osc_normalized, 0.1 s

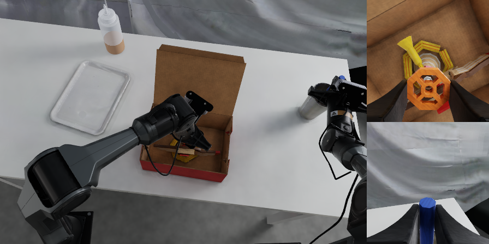R 492 -397 199, 96 -20 -20, -20 -98 1, 15. L 292 13 118, 17 -10 -98, -50 -87 0, 43. Camera -2 14 851, 42 2 -91, 14 -99 5

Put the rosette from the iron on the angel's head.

[-0.002, 0.000, -0.015, 0.000, 0.000, 0.000, 1.00, -0.001, 0.003, -0.002, 0.000, 0.000, 0.000, 0.36]
